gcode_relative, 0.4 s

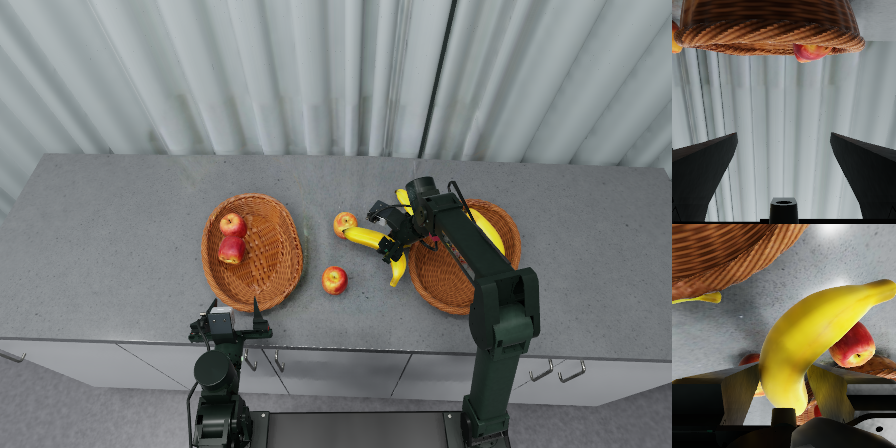R 406 -79 116, 17 47 -86, -83 53 13, 44. L 243 261 146, 99 4 -11, -4 100 -1, 84. Camera -93 22 976, 55 2 -84, 0 -100 -2

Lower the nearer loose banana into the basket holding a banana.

T1 G91 G1 X6.6 Y-73.6 Z0.0 A-0.1 B-0.2 C-26.5 S0.0
